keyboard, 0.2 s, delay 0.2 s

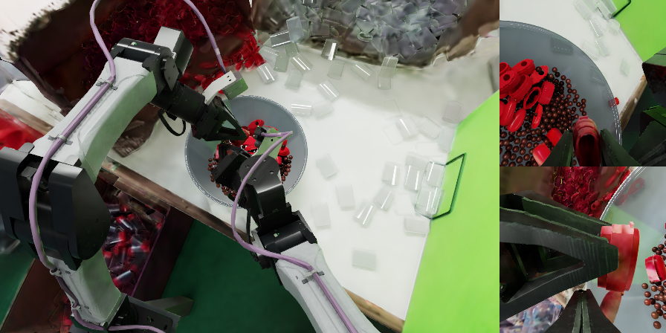R -54 575 249, -47 39 80, 58 81 -5, 0. L -27 566 280, 79 59 -20, 23 -58 -78, 18. Camera 752, -1 94 34, 100 1 0

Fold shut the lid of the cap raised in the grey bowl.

R> d15 f4 w4 L> x7
